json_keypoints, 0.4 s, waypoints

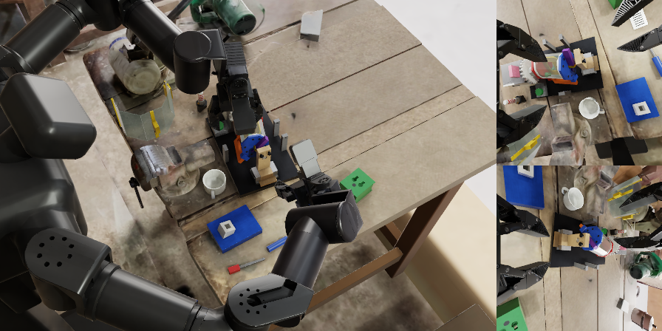R 535 -104 101, 10 68 -73, 100 -7 7, 50. L 480 81 158, 5 12 -99, -95 31 -1, 83. Camera 103 -640 1211, 27 47 -84, 87 -49 0
{"right": {"points": [523.1, -185.2, 187.9, 500.0, -101.4, 98.1, 569.7, -106.0, 103.1]}, "left": {"points": [473.3, 65.9, 277.2, 430.7, 97.0, 157.7, 528.8, 64.7, 159.0]}}

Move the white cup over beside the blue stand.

{"right": {"points": [523.7, -184.9, 189.6, 500.6, -100.8, 100.0, 570.8, -105.6, 105.2]}, "left": {"points": [429.9, 63.0, 266.9, 379.9, 71.9, 146.7, 478.2, 42.3, 147.4]}}
